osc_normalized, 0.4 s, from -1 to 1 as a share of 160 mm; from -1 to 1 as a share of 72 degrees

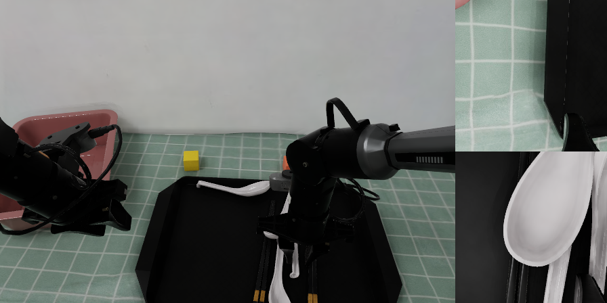R 312 -87 31, -1 -1 -100, -13 -99 1, 24. L 294 197 147, 22 -37 -90, -4 -93 37, 36. Camera 8 30 529, 75 0 -66, -1 -100 -1

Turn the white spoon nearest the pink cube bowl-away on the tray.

[0.000, -0.001, -0.026, 0.000, 0.000, 0.000, 0.55, 0.000, 0.000, 0.000, 0.000, 0.000, 0.000, 0.27]
